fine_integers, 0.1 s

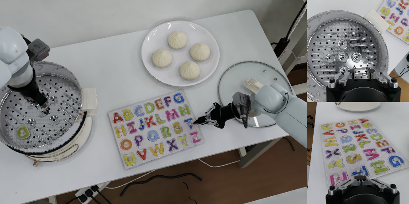R 463 -220 14, 18 69 -70, 97 -24 1, 0. L 537 246 263, -1 5 -100, -80 -60 -2, 25. Camera 118 33 1071, 40 -11 -91, -26 -96 0
46289,-22010,1421,-19881,-15568,-8456,0,53712,24594,26337,-27785,13859,521,2509

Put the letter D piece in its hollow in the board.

46090,-22104,1128,-19935,-15576,-8351,0,53845,31130,25924,-27537,12874,2722,2518
